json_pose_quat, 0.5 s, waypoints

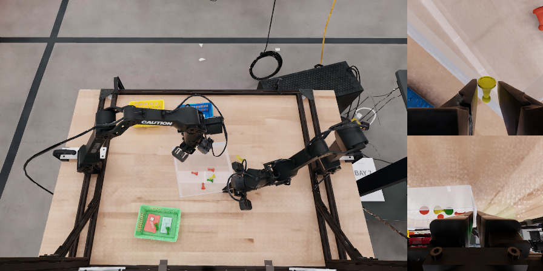R -96 -73 32, -12 77 -63, -99 -13 2, 2. L 69 56 70, 0 1 -100, -80 61 1, 14. Camera -315 5 1036, 41 1 -91, 1 -100 -1
{"right": {"position": [-0.096, -0.073, 0.032], "rotation": [0.274, -0.677, 0.598, 0.331], "gripper": 0.002}, "left": {"position": [0.069, 0.056, 0.070], "rotation": [0.001, -0.444, 0.896, 0.005], "gripper": 0.014}}

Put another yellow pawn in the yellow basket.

{"right": {"gripper": 0.000}, "left": {"position": [0.207, 0.201, 0.095], "rotation": [-0.001, -0.690, 0.724, 0.005], "gripper": 0.000}}
